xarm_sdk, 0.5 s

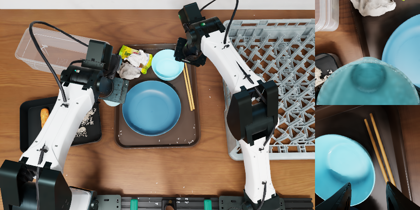R 481 -53 97, 20 15 -97, -22 -96 -19, 36. L 342 184 159, 32 -5 -95, -20 -98 -1, 73. Camera 28 34 907, 33 1 -94, 1 -100 -1
right.set_servo_cartesian([481.5, -52.8, 96.9, -168.8, -9.2, -14.5])
right.set_gripper_position(334)
left.set_servo_cartesian([341.6, 183.8, 159.5, -179.2, -18.9, -11.7])
left.set_gripper_position(678)

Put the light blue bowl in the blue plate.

right.set_servo_cartesian([474.7, -48.2, 55.5, -168.8, -8.6, -14.8])
right.set_gripper_position(329)
left.set_servo_cartesian([340.9, 183.6, 158.6, -179.3, -18.8, -11.5])
left.set_gripper_position(302)
